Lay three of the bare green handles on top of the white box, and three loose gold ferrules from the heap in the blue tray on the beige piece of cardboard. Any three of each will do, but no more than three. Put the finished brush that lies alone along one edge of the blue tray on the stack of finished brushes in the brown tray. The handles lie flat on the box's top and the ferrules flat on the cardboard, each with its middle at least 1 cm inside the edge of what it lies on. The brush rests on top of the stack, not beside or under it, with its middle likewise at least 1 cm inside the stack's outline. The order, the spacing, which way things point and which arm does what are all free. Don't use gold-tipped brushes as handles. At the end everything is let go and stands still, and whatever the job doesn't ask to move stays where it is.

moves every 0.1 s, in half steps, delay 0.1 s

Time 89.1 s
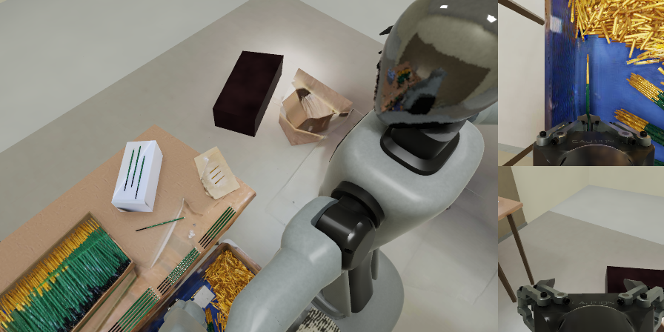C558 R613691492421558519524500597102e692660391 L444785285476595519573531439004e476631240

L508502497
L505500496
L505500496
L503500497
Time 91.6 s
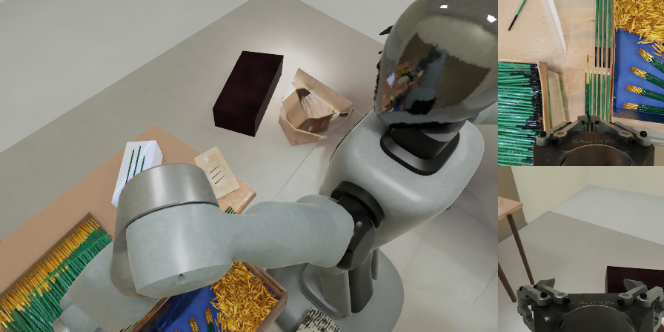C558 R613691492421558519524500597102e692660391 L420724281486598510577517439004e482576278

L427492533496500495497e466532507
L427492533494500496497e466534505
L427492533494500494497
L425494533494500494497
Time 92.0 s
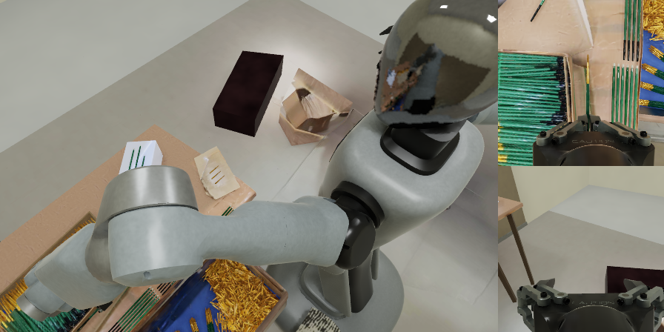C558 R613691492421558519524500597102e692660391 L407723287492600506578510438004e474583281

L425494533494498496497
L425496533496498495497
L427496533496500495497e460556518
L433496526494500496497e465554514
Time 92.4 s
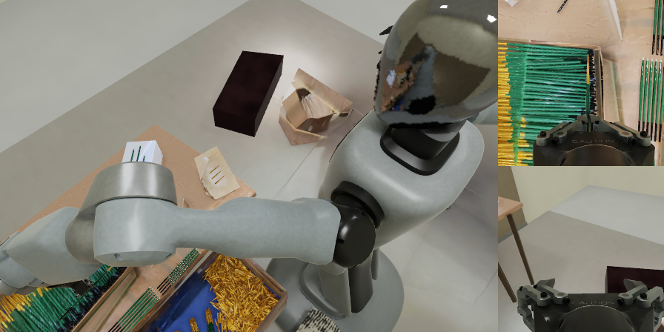C558 R613691492421558519524500597102e692660391 L394723293498600501579502439004e466591288

L450494521
L459502516
L468510513
L475514513
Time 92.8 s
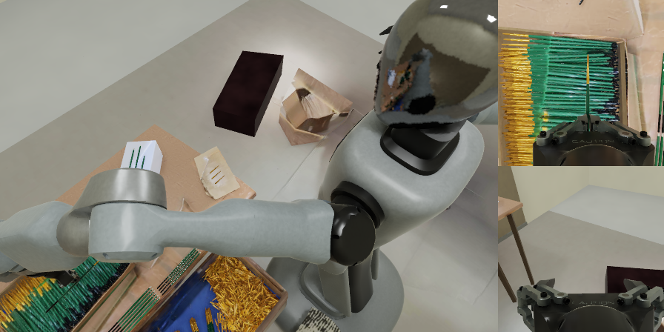C558 R613691492421558519524500597102e692660391 L385724297499600499579500439004e461599290

L476508510
L482506508
L485504507
L487504506e493518492
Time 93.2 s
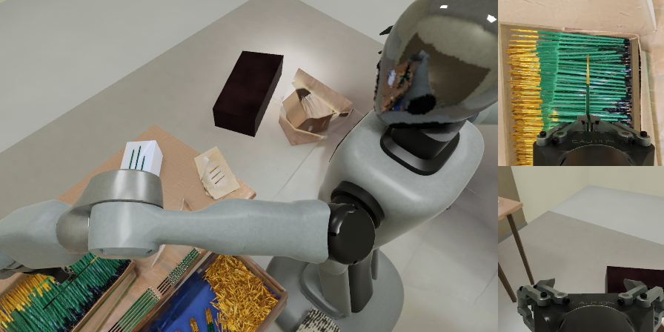C558 R613691492421558519524500597102e692660391 L382726299499600499579500439004e458604293

L489504506e493518492
L487504504
L489504504
L491502503
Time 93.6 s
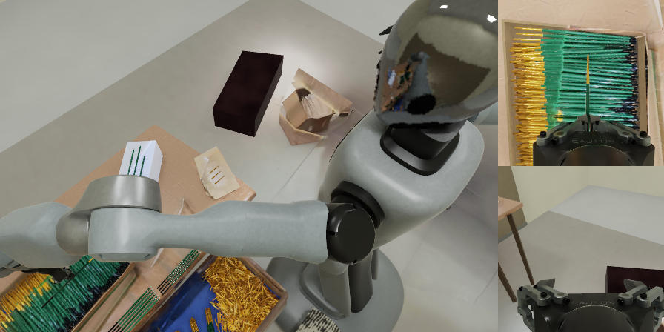C558 R613691492421558519524500597102e692660391 L380727299499600499579500439004e457606292

L497500503
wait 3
L499502503
L499508503
L500510500
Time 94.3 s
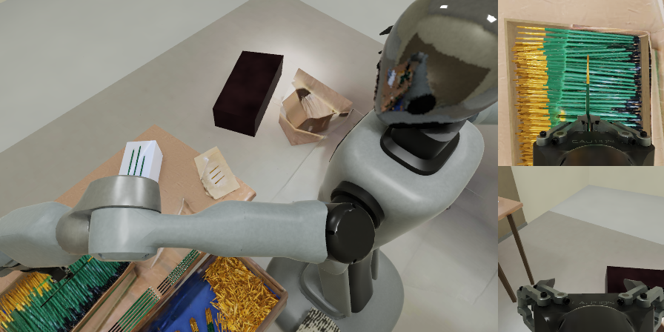C558 R613691492421558519524500597102e692660391 L379728300499600499579500439004e457607293

L500508500
L500506500
L500508500
L500508500
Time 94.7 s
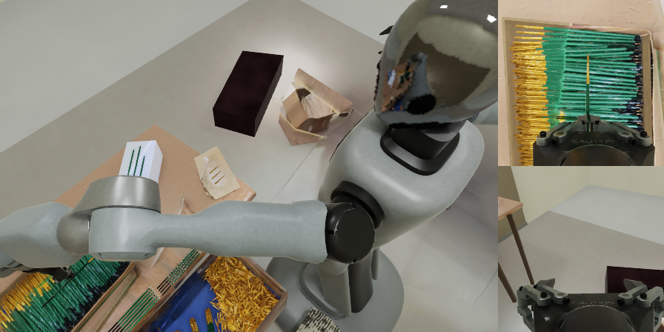C558 R613691492421558519524500597102e692660391 L379729300499600499579500439004e456608293

L499508498
L499508498e497512491
L499508498e496512489
L500500500
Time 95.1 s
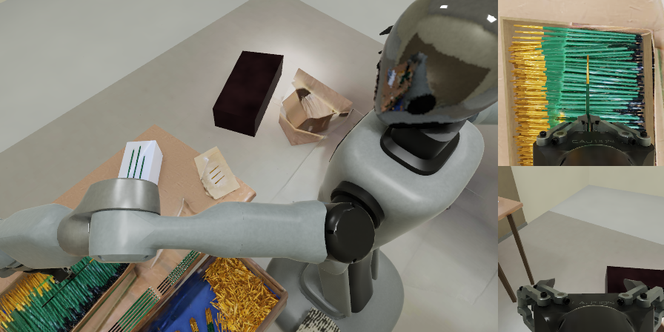C558 R613691492421558519524500597102e692660391 L379730300499600499579500439004e456609292

hold
hold
hold
L500502500500500500514
L500502500500500500511
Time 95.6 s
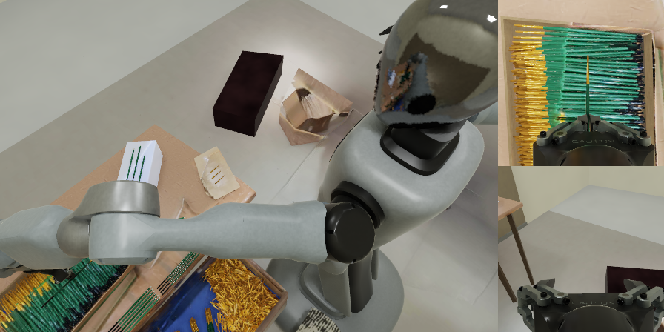C558 R613691492421558519524500597102e692660391 L379730300499600499579500439005e456609292

L500500500500500500508
hold
hold
hold
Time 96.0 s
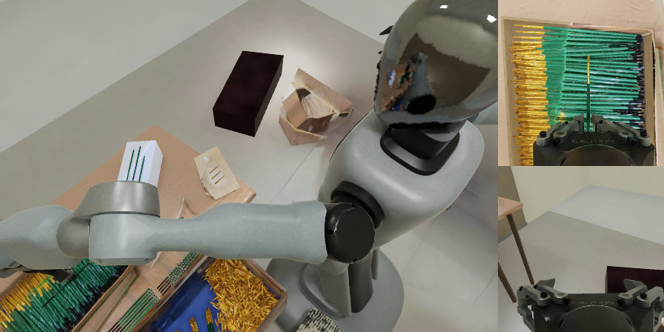C558 R613691492421558519524500597102e692660391 L379730300499600499579500439013e456609292

hold
L500490500
L500480500
L498448501500500500540
L499424498500500500540
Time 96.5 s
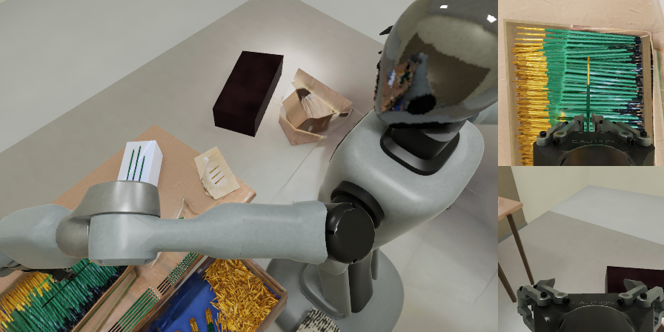C558 R613691492421558519524500597102e692660391 L379727300500600499579500439019e457607291

L496400501501500502536
L499392503500502500517
L497432503501502502507e516476478
L494476502e505496484
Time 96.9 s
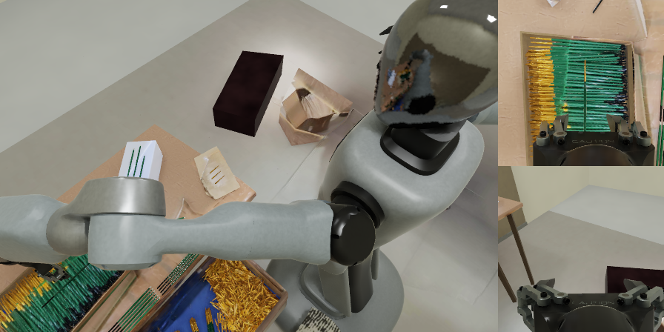C558 R613691492421558519524500597102e692660391 L379709300499600499579500439059e461600288

hold
hold
hold
hold
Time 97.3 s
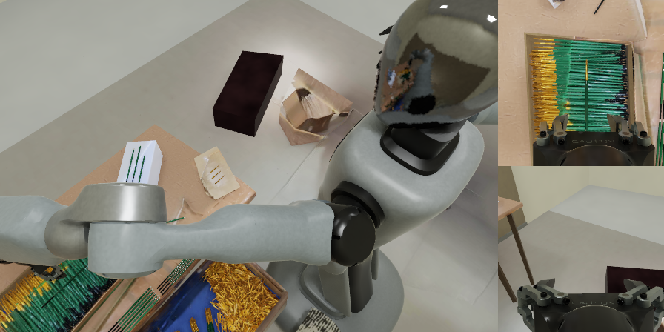C558 R613691492421558519524500597102e692660391 L379708300499600500579501439060e462599286

hold
hold
hold
hold
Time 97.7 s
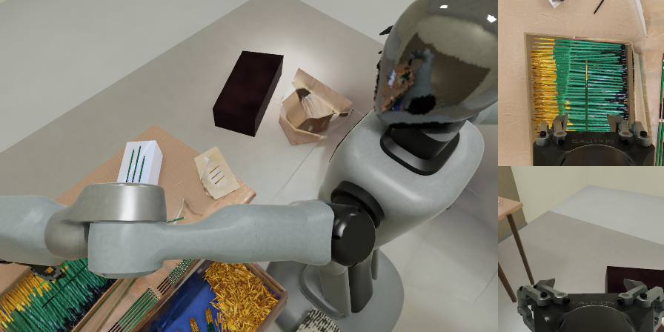C558 R613691492421558519524500597102e692660391 L379708300499600500579501438060e462599286

hold
hold
hold
hold
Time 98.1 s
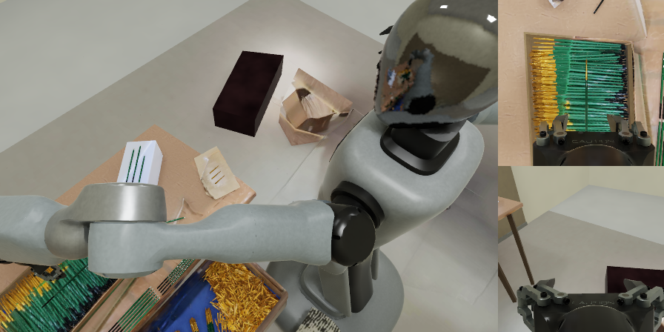C558 R613691492421558519524500597102e692660391 L379708300499600500579501438060e462599286

hold
hold
hold
hold
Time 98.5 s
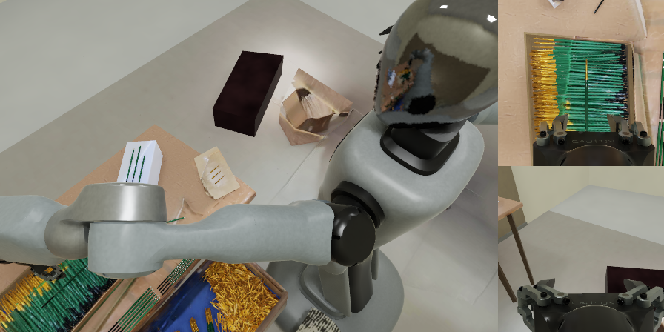C558 R613691492421558519524500597102e692660391 L379708300499600500579501438060e462599286

done
